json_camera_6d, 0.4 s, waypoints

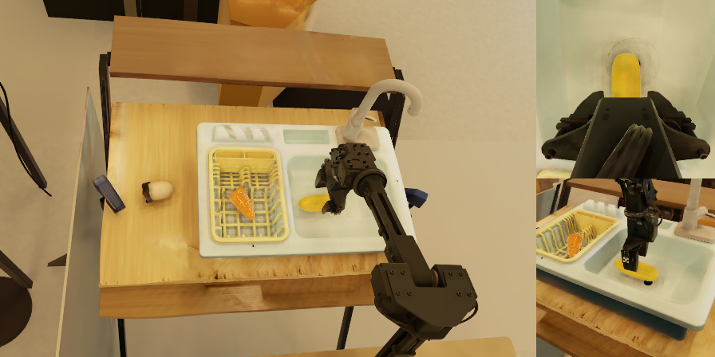R 106 32 839, -17 45 88, 20 89 -41, 45. Camera 770, 18 -46 -87
{"arm": {"position": [0.106, 0.032, 0.839], "rotation": [0.965, -0.102, 0.241, 0.198, 0.888, -0.414], "gripper": 0.045}}

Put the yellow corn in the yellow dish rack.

{"arm": {"position": [0.104, 0.046, 0.860], "rotation": [0.971, -0.077, 0.228, 0.173, 0.883, -0.436], "gripper": 0.022}}
